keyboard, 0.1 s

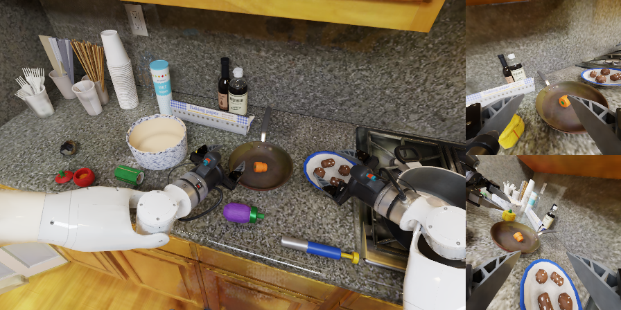R 251 530 476, -52 24 82, 69 -44 57, 78. L -7 553 525, 54 22 81, 78 22 -58, 78. Camera 668, 0 72 69, 100 0 0

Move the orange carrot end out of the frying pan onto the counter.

-
